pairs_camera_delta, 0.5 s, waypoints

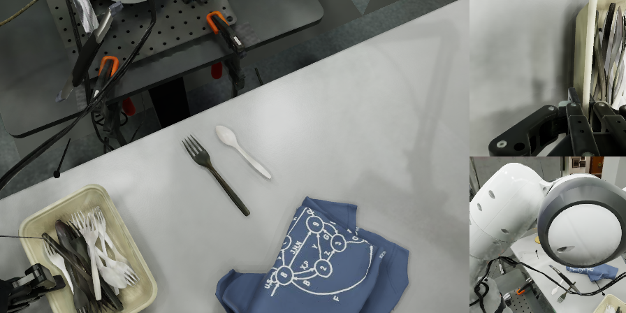R -285 202 754, 41 5 91, 75 -59 -30, 10. Camera 808, 0 -34 -94

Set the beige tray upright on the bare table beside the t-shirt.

position x=+5 y=-6 z=+4 rotation rx=+4.6 ry=+6.7 rz=-2.7 grip=+1
